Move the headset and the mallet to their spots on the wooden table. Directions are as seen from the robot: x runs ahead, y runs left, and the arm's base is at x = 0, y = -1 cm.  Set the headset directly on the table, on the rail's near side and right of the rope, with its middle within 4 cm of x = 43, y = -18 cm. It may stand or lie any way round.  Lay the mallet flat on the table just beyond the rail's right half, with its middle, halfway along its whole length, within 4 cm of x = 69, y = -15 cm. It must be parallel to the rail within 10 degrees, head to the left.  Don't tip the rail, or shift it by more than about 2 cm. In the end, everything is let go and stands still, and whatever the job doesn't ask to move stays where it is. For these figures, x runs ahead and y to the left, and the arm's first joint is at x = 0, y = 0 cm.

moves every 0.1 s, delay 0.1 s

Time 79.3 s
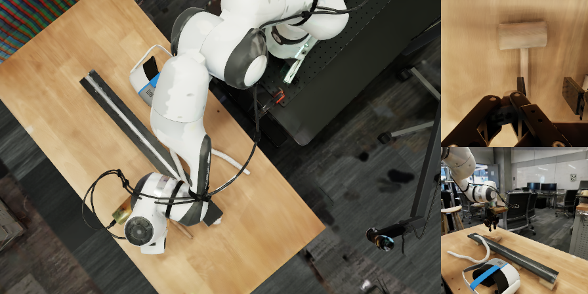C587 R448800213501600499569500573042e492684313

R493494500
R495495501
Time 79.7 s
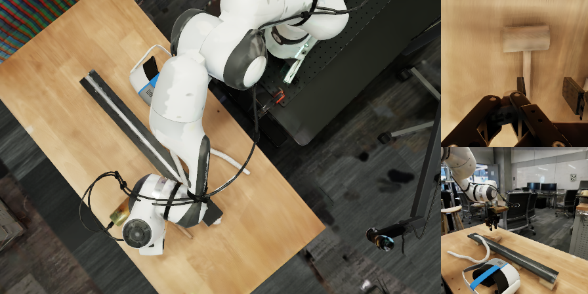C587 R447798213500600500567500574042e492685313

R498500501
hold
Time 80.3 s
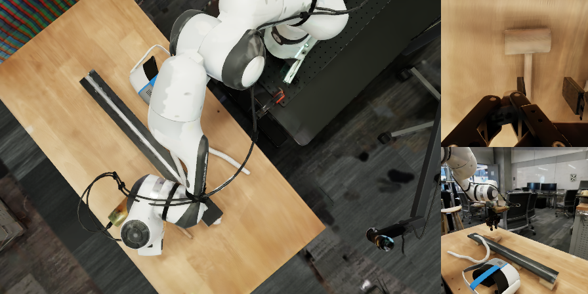C587 R446798213500600501567499574042e491686313

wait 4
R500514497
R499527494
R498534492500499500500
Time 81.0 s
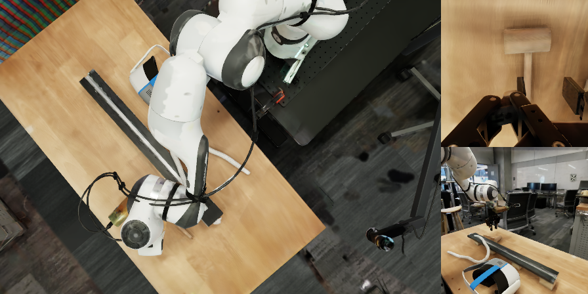C587 R447799213500600501568499574042e491686313

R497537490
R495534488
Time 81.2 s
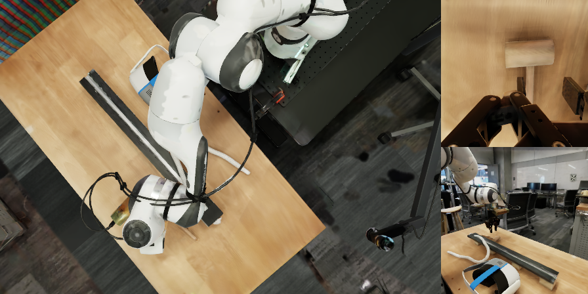C587 R447804213502600502567497574042e490689312

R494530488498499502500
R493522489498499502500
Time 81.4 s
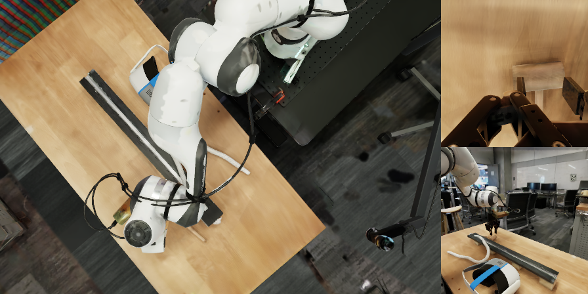C587 R447809213502600503567497574042e489693311

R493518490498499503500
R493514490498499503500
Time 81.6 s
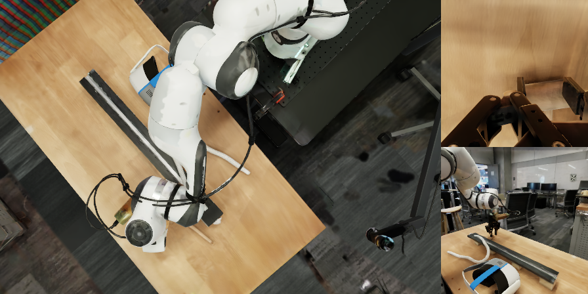C587 R447812213503600503567496574042e489695310

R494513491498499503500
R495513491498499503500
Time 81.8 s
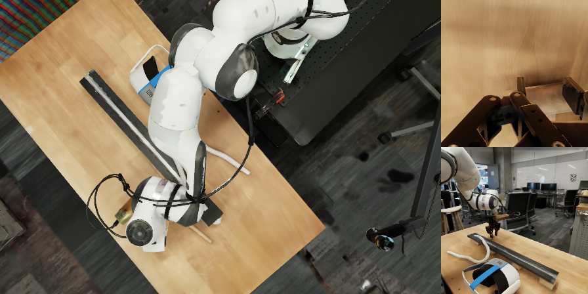C587 R447814212502600502567497574042e489696309

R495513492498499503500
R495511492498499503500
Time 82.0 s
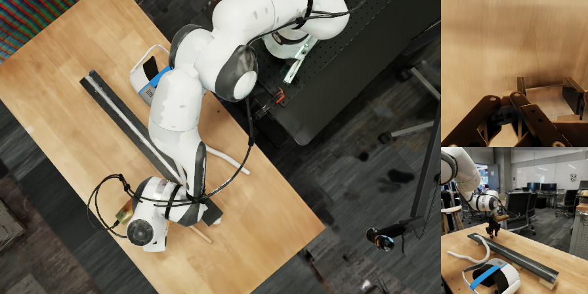C587 R447815212502600502567497574042e489697309

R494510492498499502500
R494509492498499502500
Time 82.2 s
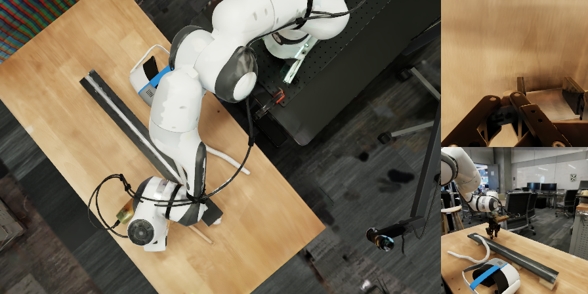C587 R447817212502600502567497574042e489698309

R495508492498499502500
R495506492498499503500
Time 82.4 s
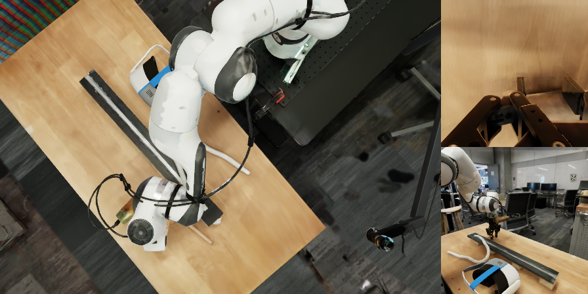C587 R447817212502600502567497574042e489699309

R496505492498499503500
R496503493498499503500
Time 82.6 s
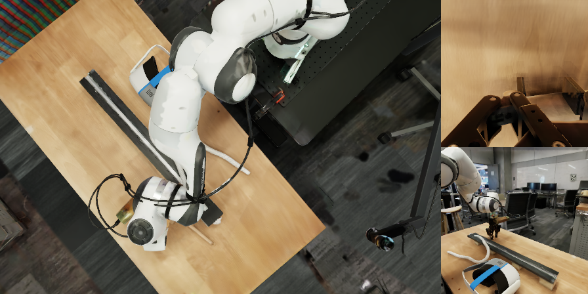C587 R447818212503600502567497574042e489699309

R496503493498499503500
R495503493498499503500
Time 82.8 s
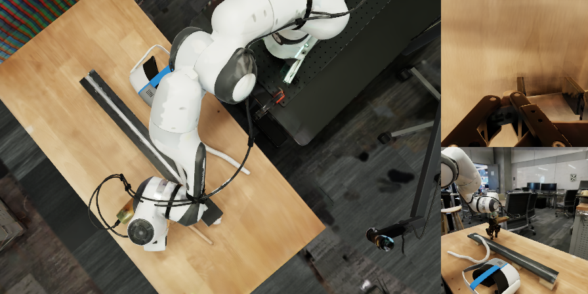C587 R447818212502600502567497574042e489699308

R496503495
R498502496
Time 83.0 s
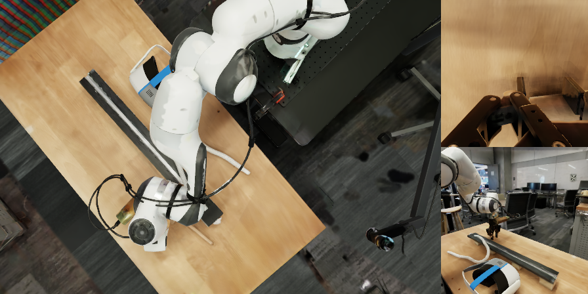C587 R446818211501600501567499574042e489699308

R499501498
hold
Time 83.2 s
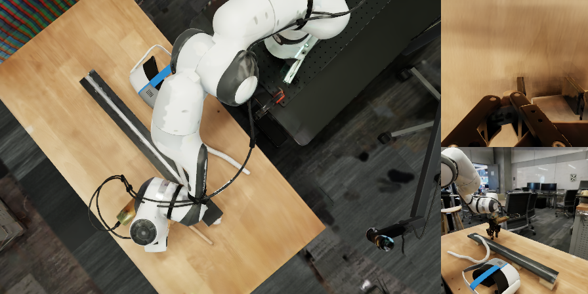C587 R446819210500600501567500574042e490700307

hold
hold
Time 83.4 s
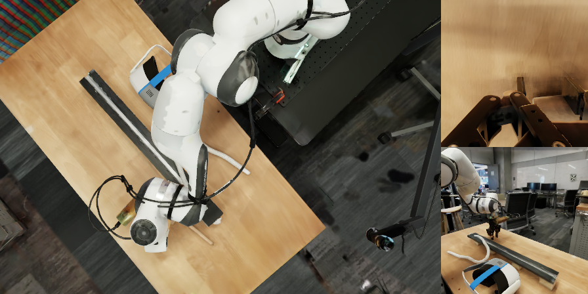C587 R446819210499600501567500574042e490700307

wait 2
R501480500500500499486
R501461500500500499486
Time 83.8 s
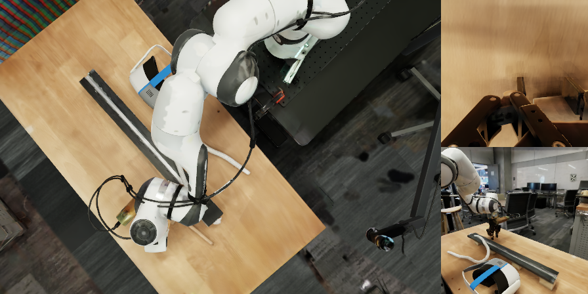C587 R446819210499600500567500574040e490700307

R514455496502499496488
R529454495505497493500
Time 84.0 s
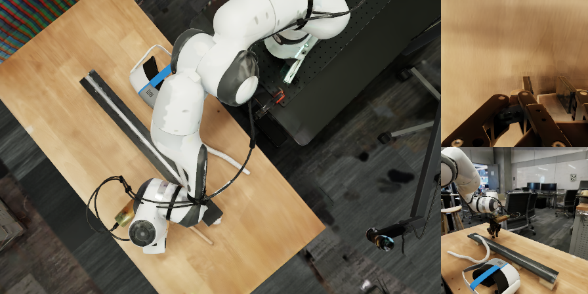C587 R445816208499600499567502574028e490699307

R536462497506496492500
R543478495508495491500
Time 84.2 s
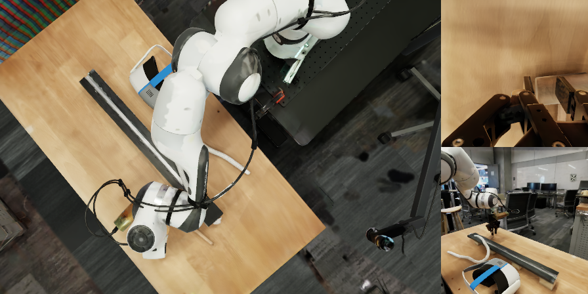C587 R448809206501600500567499574027e491696307

R545491494509494491500
R542499495508495491500
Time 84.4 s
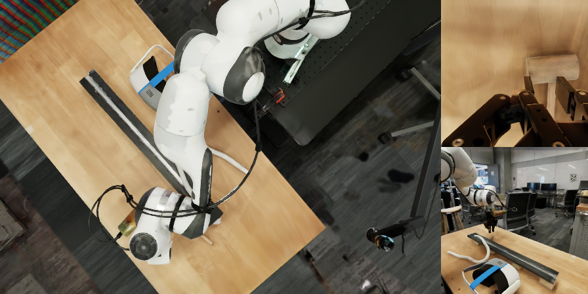C587 R454806205504600503565495575027e493695306

R529510496506496493500
R516518499504497495500
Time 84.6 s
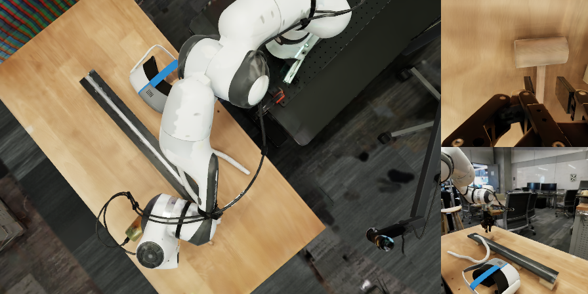C587 R460806204506600507564491577027e495696304

R507522502502498496500
R502517504502499496500
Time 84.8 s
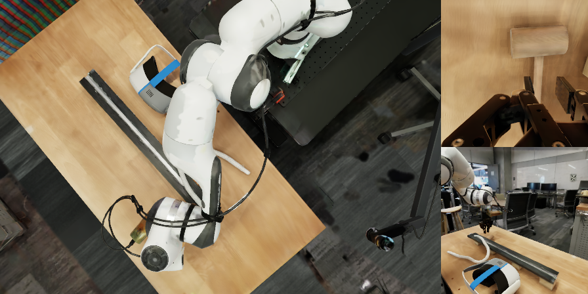C587 R462809203508599508563489577027e495698302

R500513504501499497500
R500510502
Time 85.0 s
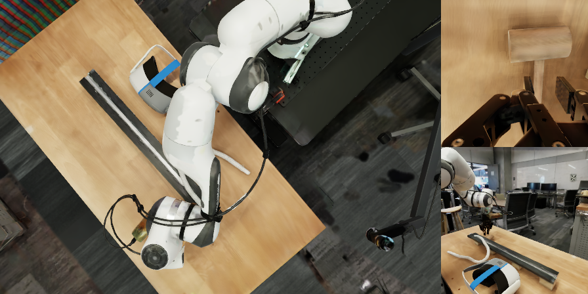C587 R463813204509599509563487577027e495701302

R500508501
R500507501
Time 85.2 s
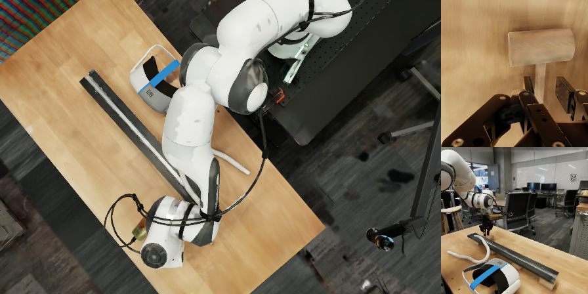C587 R463815204510599509563487576027e495702302

R500508500
R500507500
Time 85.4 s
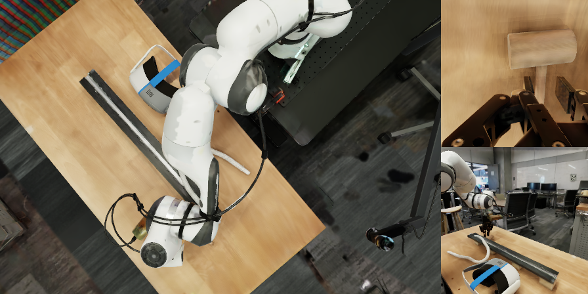C587 R463816204510599509563486576027e494703302

R500507499
R500506499
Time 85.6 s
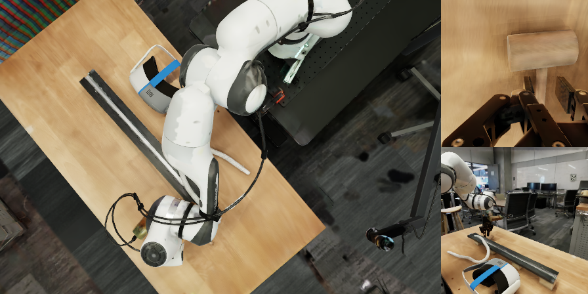C587 R463817204511599509563486576027e494704302

R499504498
R499501499
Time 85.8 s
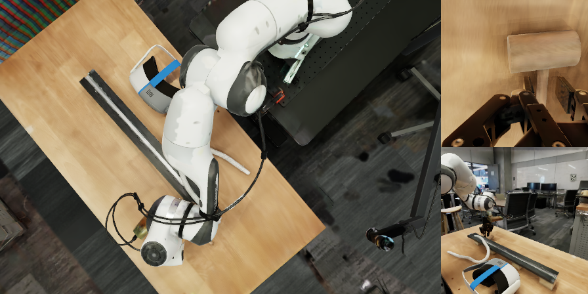C587 R463818204511599509563486576027e494705301

hold
hold
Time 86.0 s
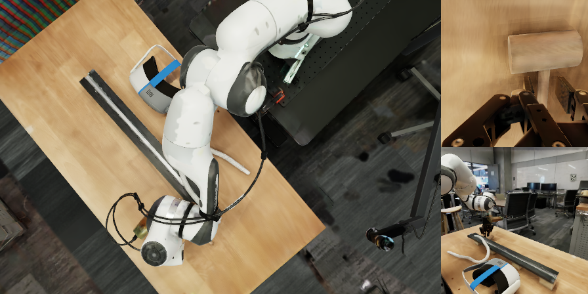C587 R463819204511599509563486576027e494705301

hold
hold
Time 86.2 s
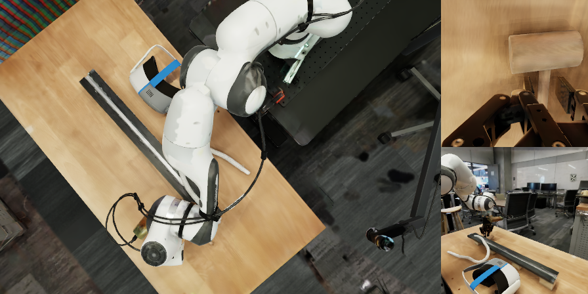C587 R463819204511599509563486577027e494705301

hold
hold
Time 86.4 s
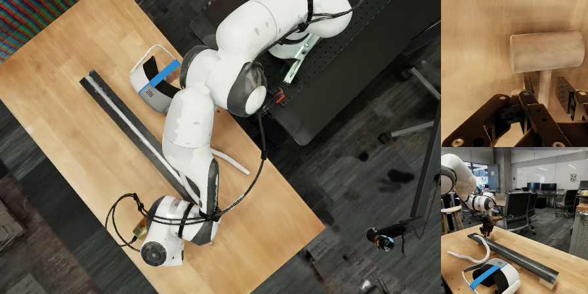C587 R463818204511599509562486577027e494705301

hold
hold
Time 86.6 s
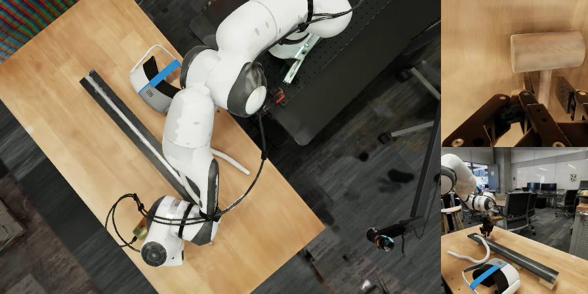C587 R463818204511599509562486577027e495705301

R501500500501500500472
R501500500501500500472
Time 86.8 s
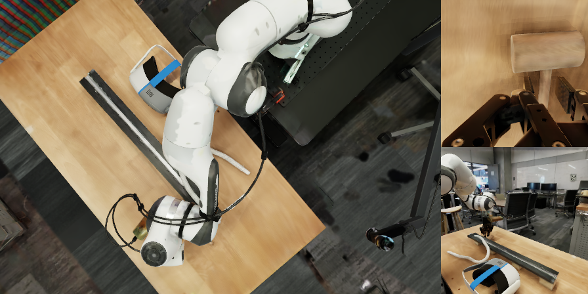C587 R463818204511599509562486577026e495705301

R501500500501500500475
R501500501501500500485
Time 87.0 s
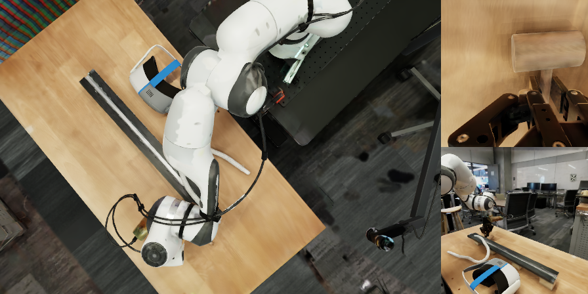C587 R463818204510599509562487578013e495705301

R500500502501500500489
R500499502501500500489
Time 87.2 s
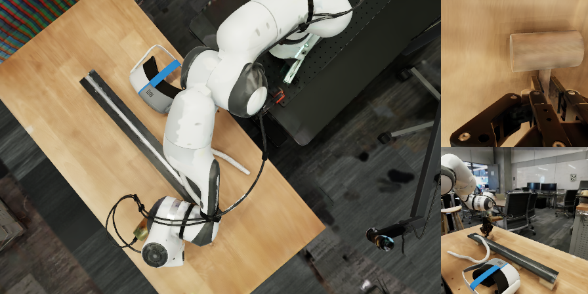C587 R463818204510599509562487578011e495705301

R500499502501500500489
hold
hold
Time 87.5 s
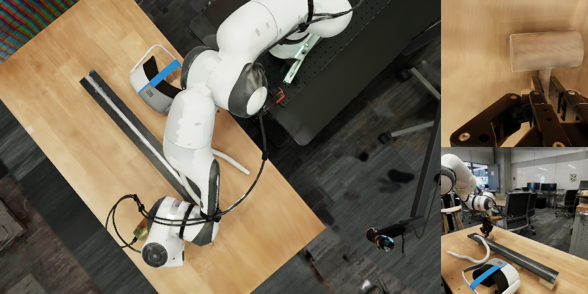C587 R463818204510599509562486578011e495705301

hold
hold
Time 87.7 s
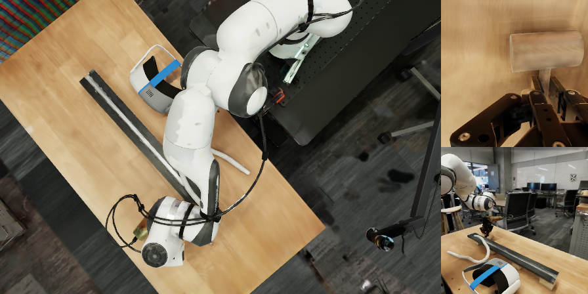C587 R463818204510599510562486578011e495705301

hold
R499481501500507500490
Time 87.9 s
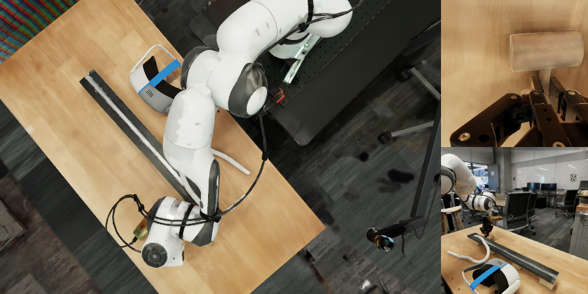C587 R463818204510599510562486578011e495705301

R498463502500514500490
R496456506500522500490
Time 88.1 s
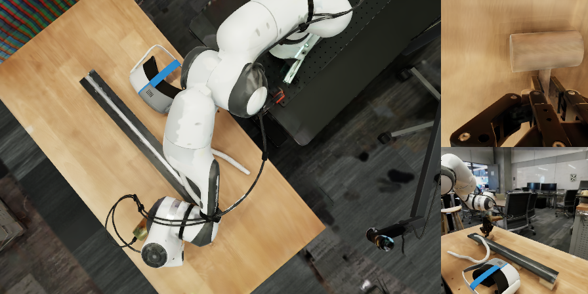C587 R462817204510599510563486576011e495705301

R494454511500527499490
R492462519500529499490
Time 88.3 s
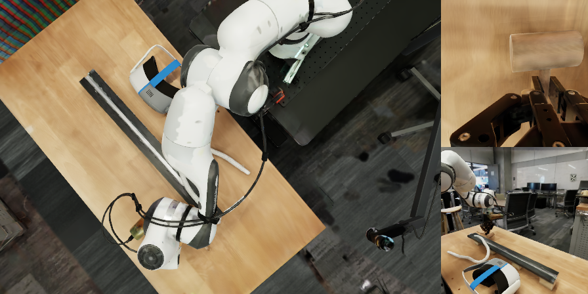C587 R461812202510599508571487569011e495702301

R492472525501530498490
R491482529501530498490
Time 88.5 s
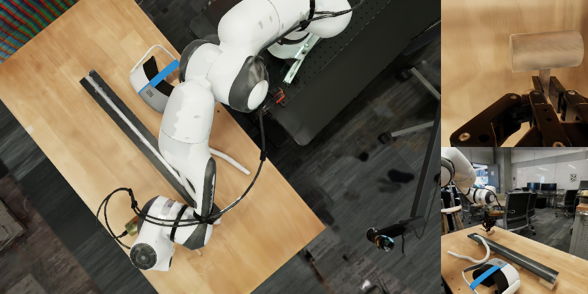C587 R458806203512599506580487559011e494699303

R490488530501530499490
R489492530500530500490
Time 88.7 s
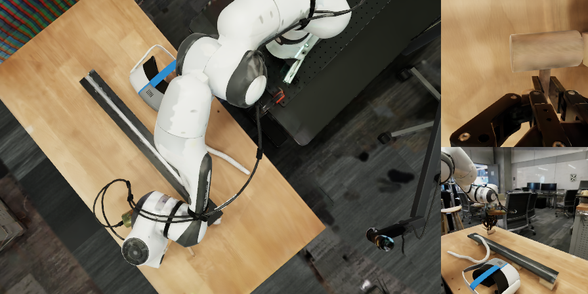C587 R456804206514599505587486547011e493696306

R488494529499530501490
R487495529499531501490
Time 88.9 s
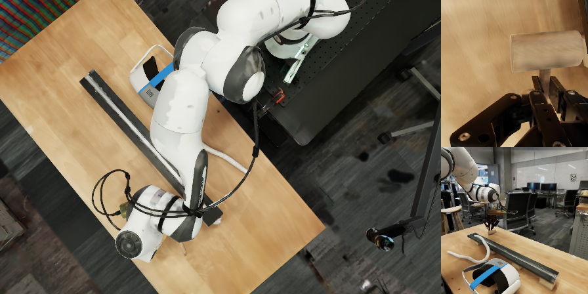C587 R453803209514599504593485534011e492694308

R487495530499531501490
R487495530499531500490
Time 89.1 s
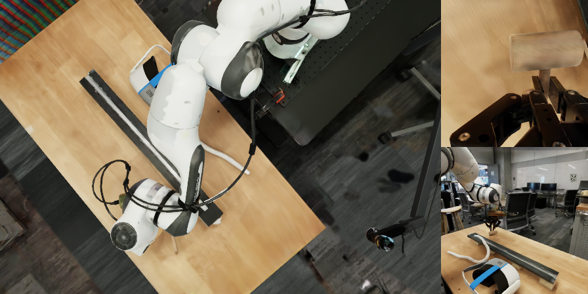C587 R450803212514599501597486520011e491691310

R487495530499531500490
R487495530499531501490
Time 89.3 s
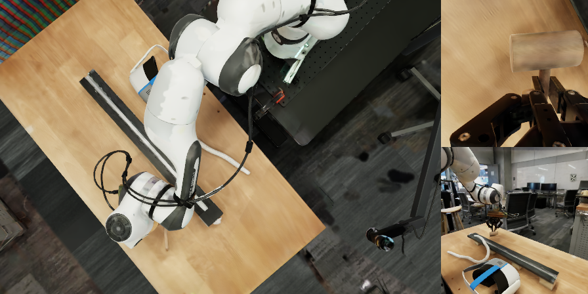C587 R447803215515599499599485506011e490690312

R487494530500531501490
R488494530500531501490
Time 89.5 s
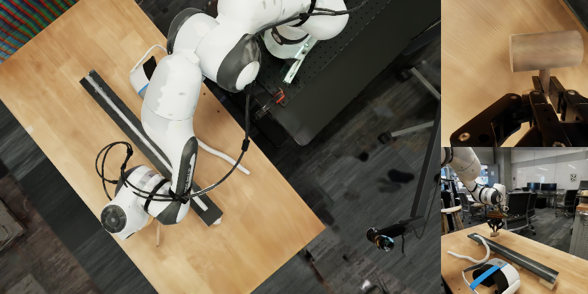C587 R443804218514599497599486492011e489688314

R488494529499531501490
R487494529499531501490
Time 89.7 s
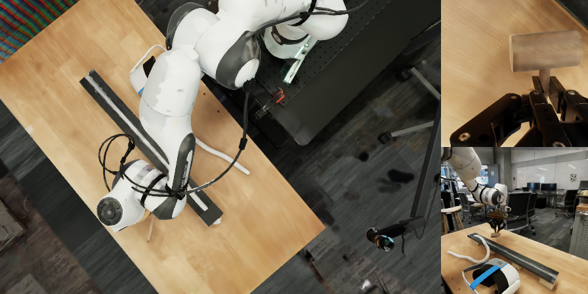C587 R440803221513599496596486477011e489686315

R487495530499531500490
R487495531499531500490
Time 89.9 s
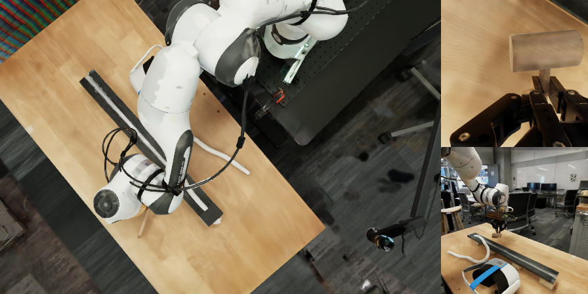C587 R437803224512599494592486464011e489684317

R487495531499531500490
R487495531499531501490
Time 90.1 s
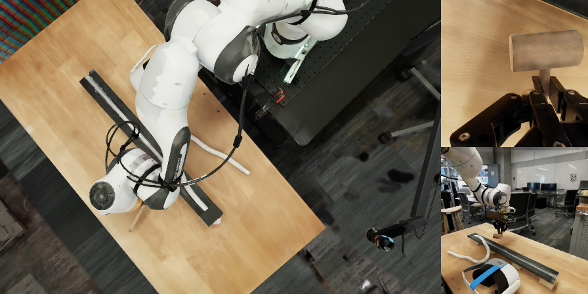C587 R434803227512599492586486451011e489683318

R488495530499532501490
R489495530499532501490
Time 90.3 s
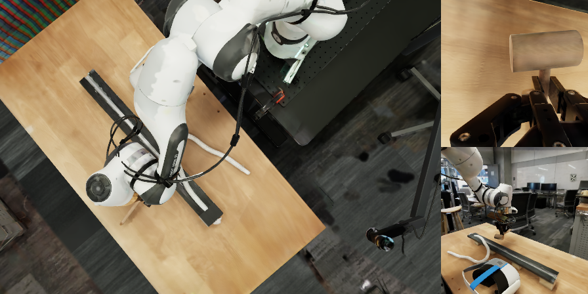C587 R430803230510599490578486439011e489682319

R489495530500532500490
R488495531500531500490
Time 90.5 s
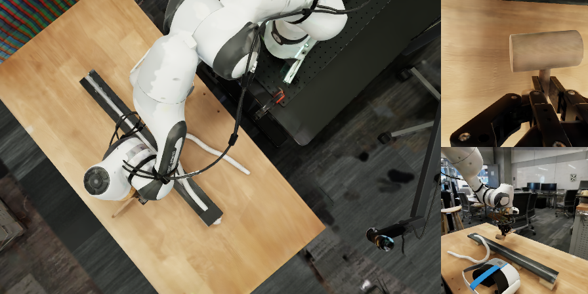C587 R427803233508599489568486428011e489681320

R488495531499531500490
R488495530499532501490
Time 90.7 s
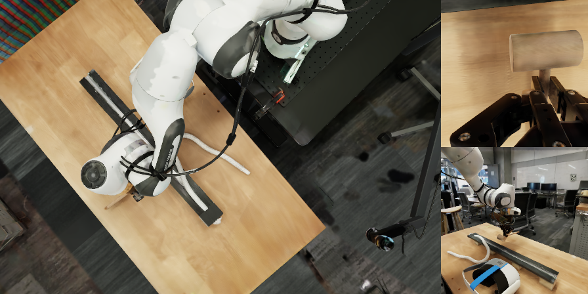C587 R424803236507599488557487419011e489680321

R488495530499532501490
R489495530499532500490
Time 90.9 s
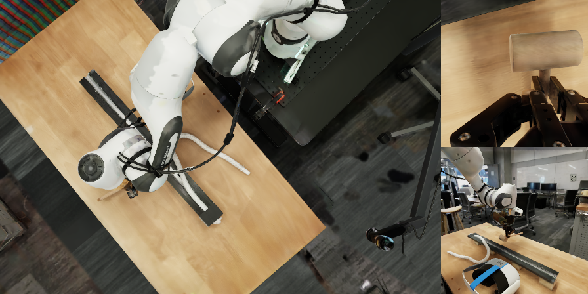C587 R421803239505599487545487412011e489679322

R489496530499531500490
R489496530500531500490
